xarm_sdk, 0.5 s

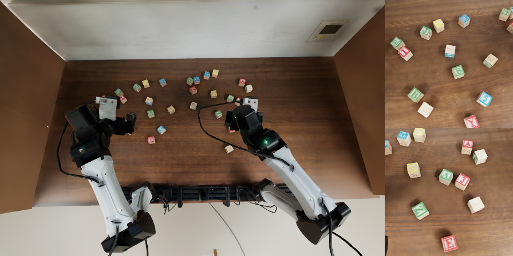R 316 -152 230, 71 -6 -70, -7 -100 1, 99. L 294 315 290, 71 -10 -70, -13 -99 2, 99. Camera 38 53 933, 30 0 -95, -1 -100 0
right.set_servo_cartesian([316.4, -151.7, 229.6, 179.2, -45.5, -3.4])
right.set_gripper_position(850)
left.set_servo_cartesian([294.5, 315.4, 290.3, 178.7, -45.8, -6.3])
left.set_gripper_position(850)

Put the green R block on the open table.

right.set_servo_cartesian([346.6, -146.6, 266.0, 181.4, -41.9, -14.8])
left.set_servo_cartesian([312.6, 337.5, 337.6, 180.4, -42.1, -9.5])
